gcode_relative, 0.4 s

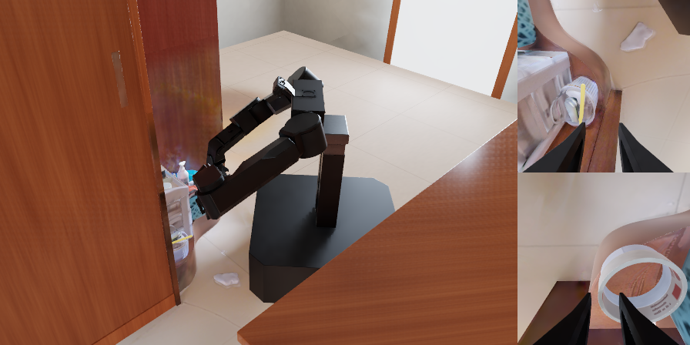R 503 -259 46, 1 1 -100, 69 73 1, 27. L 469 175 229, 20 -6 -98, -71 68 -18, 33. Base. Camera 171 1504 1344, 6 -82 -56, -100 -7 0

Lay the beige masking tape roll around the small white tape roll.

T1 G91 G1 X-4.5 Y0.2 Z-3.4 A0.0 B0.3 C0.0 S6.6
T2 G91 G1 X0.0 Y0.0 Z0.0 A0.0 B0.1 C0.0 S34.1
